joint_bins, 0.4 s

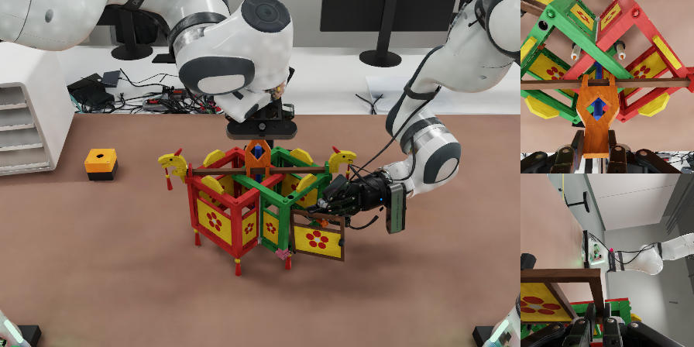R joints 54 16 -27 -150 97 90 111, 226 -120 188, -38 92 -10, 7 13 99, 9. L joints 39 -16 -104 -115 19 129 101, 320 -3 331, 50 2 -86, -4 100 0, 26. Camera -502 0 817, 81 -1 -59, 0 -100 1

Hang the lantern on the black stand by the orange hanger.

128 127 128 128 128 128 128 0 128 128 128 128 128 128 128 1
